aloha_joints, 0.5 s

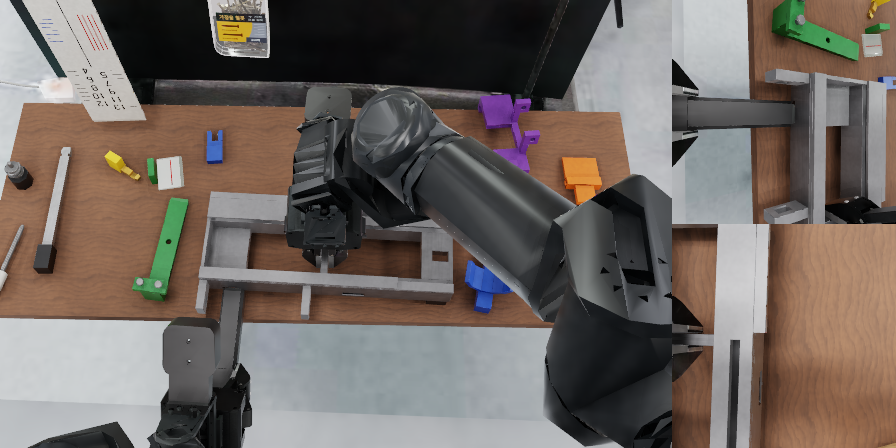R joints -67 -1 90 -39 -143 48 -60, 482 4 130, 0 1 -100, 3 -100 -1, 9. L joints 16 23 -27 -125 51 46 54, 331 112 106, 63 -1 -77, -1 -100 1, 26. Camera 144 -27 936, 42 2 -91, 5 -100 0
[0.280, 0.407, -0.472, -2.175, 0.897, 0.805, 0.951, 0.24, -1.176, -0.015, 1.579, -0.673, -2.490, 0.831, -1.039, 0.09]

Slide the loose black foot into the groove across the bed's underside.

[0.292, 0.412, -0.472, -2.188, 0.894, 0.798, 0.955, 0.00, -1.174, -0.018, 1.579, -0.682, -2.493, 0.828, -1.042, 0.00]
